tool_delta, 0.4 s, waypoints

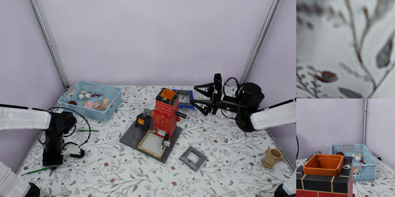R 186 434 540, -94 -7 34, 34 -2 94, 91. L -391 657 377, -31 95 -8, 28 2 -96, 45. Camera 678, 0 64 77, 100 1 0

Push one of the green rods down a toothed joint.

R500500500501501499501 L498506510498498501500
